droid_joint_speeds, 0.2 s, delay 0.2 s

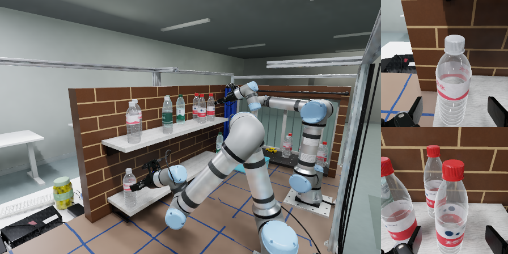R joints 79 -93 90 -151 -78 -6, 680 -309 609, 90 4 -42, 4 -100 0, 87. L joints -61 -107 -124 23 67 12, 670 475 259, 90 6 -43, 6 -100 0, 88. Camera -125 1032 774, 61 -76 -22, -78 -62 0

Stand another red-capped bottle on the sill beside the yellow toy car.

[0.00, 0.00, 0.01, 0.00, 0.00, 0.00, 0.00, 0.00, 0.00, 0.00, 0.00, 0.00, 0.00, 0.00]
